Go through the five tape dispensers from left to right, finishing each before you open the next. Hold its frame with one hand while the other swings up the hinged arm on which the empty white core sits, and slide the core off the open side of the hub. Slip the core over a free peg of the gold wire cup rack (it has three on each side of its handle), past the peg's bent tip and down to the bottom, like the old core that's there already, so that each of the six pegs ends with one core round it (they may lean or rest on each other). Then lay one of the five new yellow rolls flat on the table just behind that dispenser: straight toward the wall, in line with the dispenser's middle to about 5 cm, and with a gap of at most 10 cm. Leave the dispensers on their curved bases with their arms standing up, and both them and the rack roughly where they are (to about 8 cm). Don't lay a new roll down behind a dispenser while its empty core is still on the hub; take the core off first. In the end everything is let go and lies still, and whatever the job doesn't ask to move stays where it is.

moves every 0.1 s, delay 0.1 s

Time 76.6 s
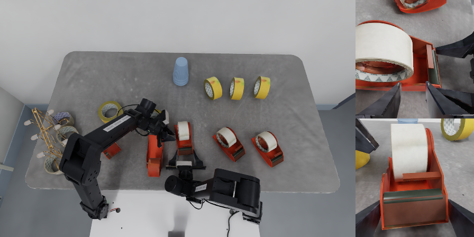C565 R510721312502528596600498499070 L501712323575564485507470405026

L513513500
L509509501
L507506501
L504503501
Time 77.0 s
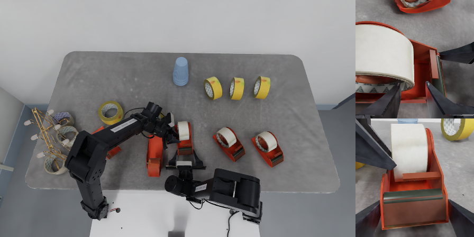C565 R510721312502528596600498499070 L505715323575564486508470405026

L501502501
L500502502500499501474
L500502501500499501474
L500501501501499501487
